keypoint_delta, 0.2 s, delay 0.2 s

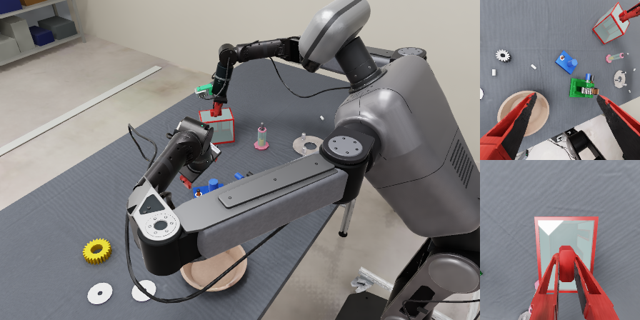R -92 773 1261, -24 97 -5, -19 1 98, 20. L -101 656 768, -4 85 52, 66 -37 66, 90. Camera 906, 0 63 78, 100 0 0

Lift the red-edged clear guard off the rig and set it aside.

R499506501496500520504500481 L500500500
